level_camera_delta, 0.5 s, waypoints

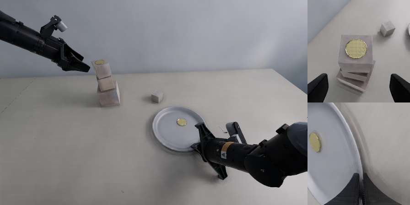R 131 429 233, -35 75 56, 39 66 -65, 2. L -250 232 444, 60 70 40, 55 0 -83, 76. Camera 443, -1 69 72, 100 2 0

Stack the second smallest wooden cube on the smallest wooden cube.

R500500500500500500498 L545539534503502497501
